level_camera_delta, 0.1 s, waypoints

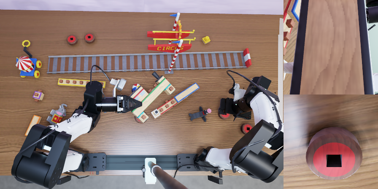R 406 855 173, 0 100 0, 98 0 -20, 79. L 5 764 183, 98 18 6, 19 -97 -18, 31. Camera 912, 2 96 28, 100 -2 0

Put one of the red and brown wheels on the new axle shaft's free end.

R500499499500500501501 L500500500499500500469
